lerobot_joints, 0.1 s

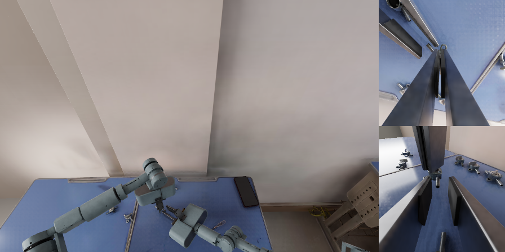R joints 128 -84 -162 -59 62 1 -27, 435 110 36, 54 76 -38, 81 -58 0, 23. L joints -117 -90 147 -85 -18 98 101, 447 143 62, 0 1 -100, -36 93 1, 2. Base. Camera 72 1 872, 75 1 -66, 0 -100 -1
{"right_j1.pos": 128.2, "right_j2.pos": -83.7, "right_j3.pos": -161.9, "right_j4.pos": -59.3, "right_j5.pos": 62.5, "right_j6.pos": 1.1, "right_j7.pos": -27.1, "right_grip.pos": 26, "left_j1.pos": -117.3, "left_j2.pos": -90.3, "left_j3.pos": 147.1, "left_j4.pos": -85.1, "left_j5.pos": -17.8, "left_j6.pos": 97.7, "left_j7.pos": 101.4, "left_grip.pos": 2, "forward.pos": 0.0, "left.pos": 0.0, "turn_left.pos": 0.0}

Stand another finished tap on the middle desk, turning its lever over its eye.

{"right_j1.pos": 128.2, "right_j2.pos": -83.7, "right_j3.pos": -161.9, "right_j4.pos": -59.3, "right_j5.pos": 62.5, "right_j6.pos": 1.1, "right_j7.pos": -27.1, "right_grip.pos": 0, "left_j1.pos": -117.3, "left_j2.pos": -90.3, "left_j3.pos": 147.1, "left_j4.pos": -85.1, "left_j5.pos": -17.8, "left_j6.pos": 97.7, "left_j7.pos": 101.4, "left_grip.pos": 0, "forward.pos": 0.0, "left.pos": 0.0, "turn_left.pos": 0.0}
